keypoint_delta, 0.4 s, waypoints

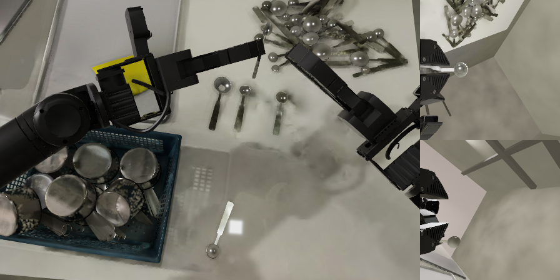R 137 508 318, -75 -26 61, 10 86 50, 37. L 77 552 358, 92 14 38, 31 -84 -44, 12. Camera 782, 0 95 33, 100 0 0

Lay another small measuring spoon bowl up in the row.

R532500493498497497499504502 L540530481458606525450578512
